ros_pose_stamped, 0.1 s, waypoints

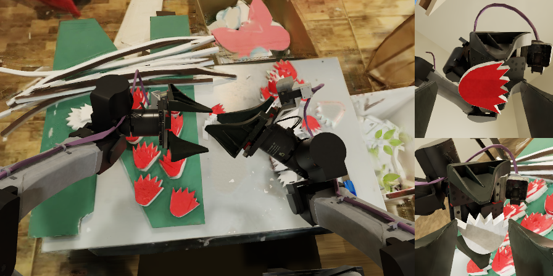R 332 -78 201, 60 79 13, 68 -42 -61, 52. L 329 -49 174, 3 -98 -18, 63 -12 77, 87. Camera 105 -42 700, 36 -2 -93, -7 -100 0
right_pose: {position: {x: 0.3318, y: -0.0776, z: 0.2006}, orientation: {x: -0.652, y: -0.085, z: -0.531, w: 0.534}}
right_gripper: {position: 0.0523}
left_pose: {position: {x: 0.3291, y: -0.0495, z: 0.1742}, orientation: {x: 0.720, y: 0.267, z: -0.202, w: 0.608}}
left_gripper: {position: 0.0866}

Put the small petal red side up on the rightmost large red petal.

right_pose: {position: {x: 0.3321, y: -0.0771, z: 0.2009}, orientation: {x: -0.654, y: -0.084, z: -0.529, w: 0.534}}
right_gripper: {position: 0.0446}
left_pose: {position: {x: 0.3311, y: -0.0492, z: 0.1786}, orientation: {x: 0.723, y: 0.260, z: -0.193, w: 0.611}}
left_gripper: {position: 0.0870}
